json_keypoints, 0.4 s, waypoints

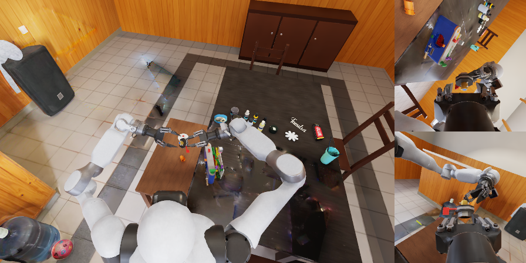R 501 -17 304, -14 95 -30, 90 24 35, 36. L 500 29 319, -18 -95 -27, 58 -32 75, 64. Camera -119 -62 1162, 63 -1 -77, 1 -100 2
{"right": {"points": [518.2, -130.6, 339.5, 476.1, -24.0, 294.2, 526.8, -10.4, 313.9]}, "left": {"points": [522.6, 142.0, 351.6, 524.6, 14.9, 351.0, 476.3, 42.2, 287.9]}}

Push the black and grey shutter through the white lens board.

{"right": {"points": [518.0, -130.6, 339.5, 492.4, -19.6, 300.6, 510.5, -14.8, 307.6]}, "left": {"points": [525.1, 154.8, 355.4, 527.5, 27.4, 355.4, 478.4, 55.2, 291.0]}}
